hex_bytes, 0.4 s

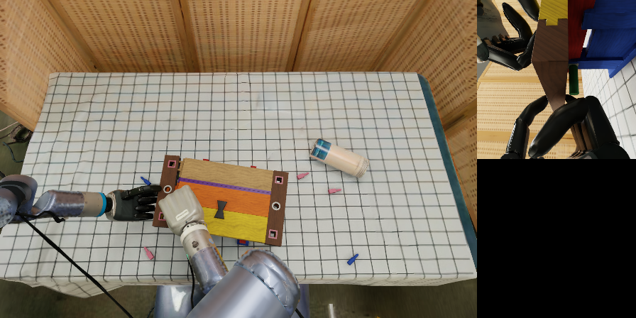R -158 702 123, -43 87 -22, -50 -3 86, 4, tips -18 102 100, -39 111 130, -40 85 90, -52 87 72, -66 87 59. L -208 710 201, 78 -6 62, 3 100 6, 23, tips 15 97 108, 39 118 135, 33 85 81, 45 87 64, 61 89 53. Camera 850, -1 93 38, 100 1 0

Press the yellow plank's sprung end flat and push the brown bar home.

800800800800800800F688008008008008008008008008008008008008008008007B38037C88028117EA9288167E283D80487181F800800800800800800800800800
